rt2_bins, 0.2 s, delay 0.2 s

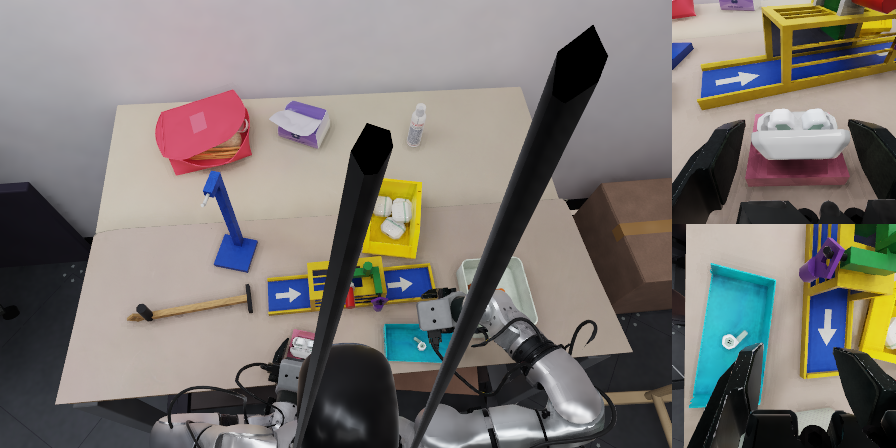R 250 -171 121, 30 43 -85, 92 8 37, 47. L 215 65 38, 94 -25 -21, -26 -97 -1, 72. Camera -49 21 1004, 49 -3 -87, -5 -100 1

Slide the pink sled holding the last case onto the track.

0 128 128 128 128 128 128 108 125 132 134 137 134 104 29
